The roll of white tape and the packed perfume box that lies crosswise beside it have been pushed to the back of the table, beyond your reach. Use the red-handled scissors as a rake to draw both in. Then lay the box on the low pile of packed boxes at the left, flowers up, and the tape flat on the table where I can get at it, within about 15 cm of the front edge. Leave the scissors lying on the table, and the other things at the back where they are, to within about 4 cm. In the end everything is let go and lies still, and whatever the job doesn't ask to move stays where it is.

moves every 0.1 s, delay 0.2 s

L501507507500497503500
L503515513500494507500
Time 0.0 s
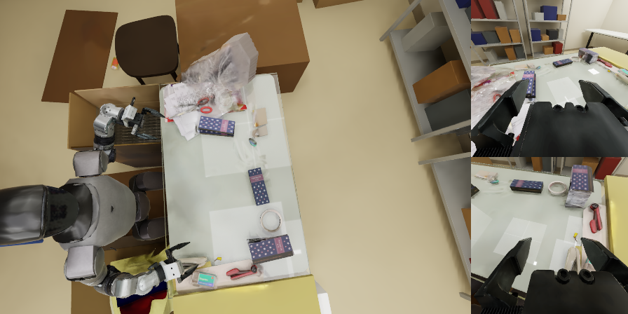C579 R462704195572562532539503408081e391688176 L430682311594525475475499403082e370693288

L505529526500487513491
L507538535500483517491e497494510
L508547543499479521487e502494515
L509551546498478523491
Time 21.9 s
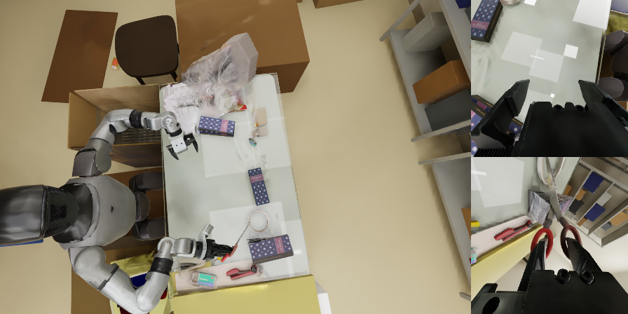C579 R495700197588545483547425546031e437659177 L449711289522577440407498462081e393673315

R466504508501480502490
R466504510501480502490
R466506510501480503490
R465507510501481503490
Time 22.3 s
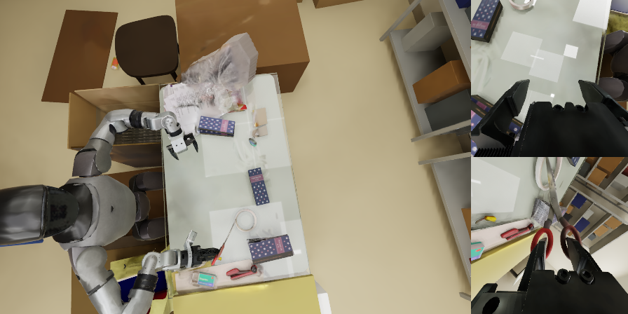C579 R486700197590544500537424553031e429656168 L449711289522577440407498462081e393673315

R464507511501482503490
R462508512502484503490
R461508511502485503490
R461508510503486503490
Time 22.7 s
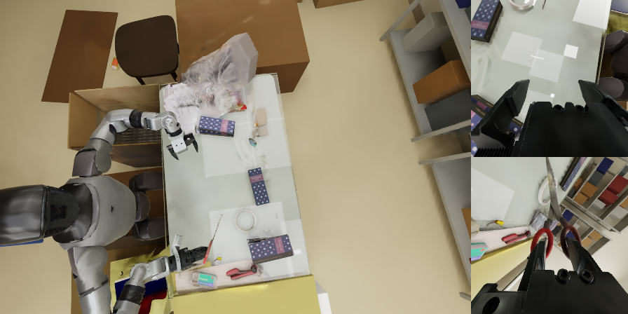C579 R476700199588544520524424560031e422651163 L449711289522577440407498462081e393673315

R461508510503486503490
R461508510503486504490
R462508510502486504490
R464508509502486504490
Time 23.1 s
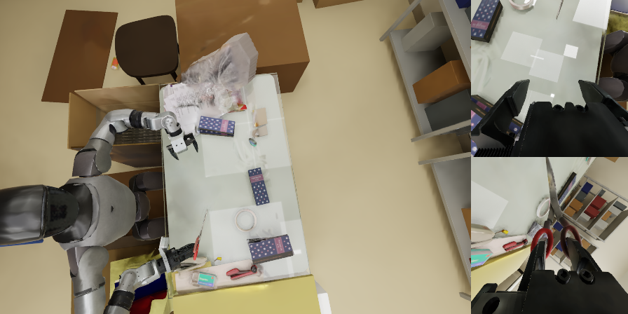C579 R464700203582542538511422561031e416648160 L449711289522577440407498462081e393673315

R466509510503485504490
R467510508503485505490
R467511508503484505490
R471510507502487505490
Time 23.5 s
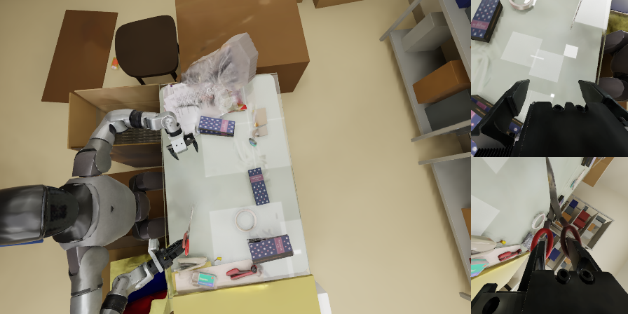C579 R454701207574540555499420560031e413646159 L449711289522577440407498462081e393673315

R474509506501489505490
R483498499502496505490
R491488494502501506490
R501482494503506506490
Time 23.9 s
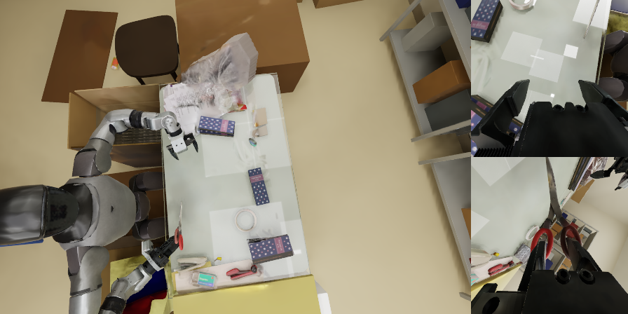C579 R447701210563538568489418557031e411644159 L449711289522577440407498462081e393673315

R507479499504507506490
R516486503503509506490
R524493506501510506490
R538496513500513505490
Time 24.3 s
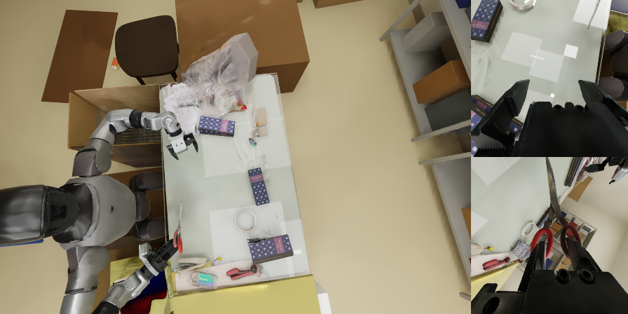C579 R450694209565537566490417556031e409638160 L449711289522577440407498462081e393673315

R549496516499515505490
R557496517499518503490
R561499515499521502490
R563502513498524500490
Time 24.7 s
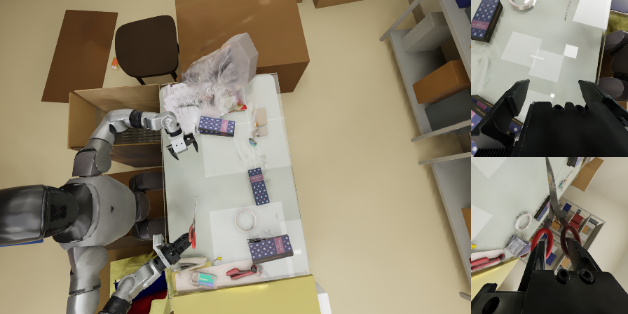C579 R465690216572538558498417556031e415643161 L449711289522577440407498462081e393673315

R564503512498526499490e544543532
R563505511498524497490e539538539
R564503510498522495490
R564505509496520495490
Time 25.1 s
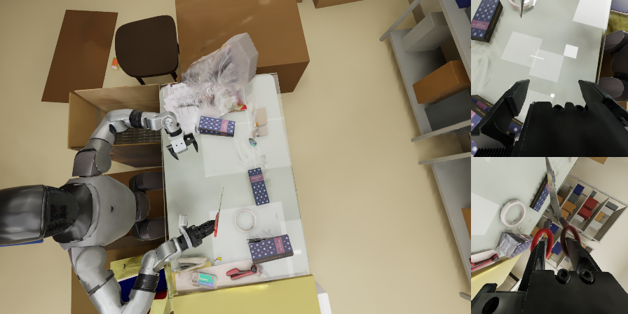C579 R486691225583538540511418557031e432656171 L449711289522577440407498462081e393673315

R562507510496518495490
R557510507497516497490
R551511506497514497490
R539508501498511498490
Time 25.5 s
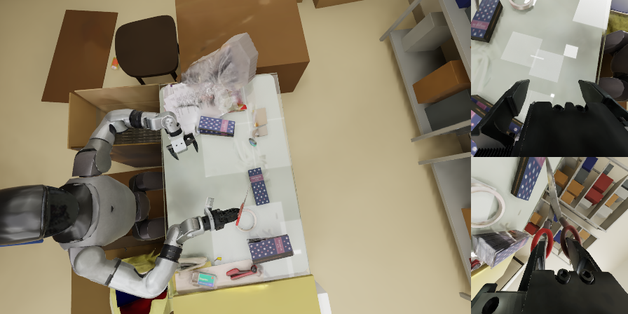C579 R508692235592532522515419557031e443664189 L449711289522577440407498462081e393673315

R529506497499509499490
R516504493500506500490
R507503494500503501490
R502502496
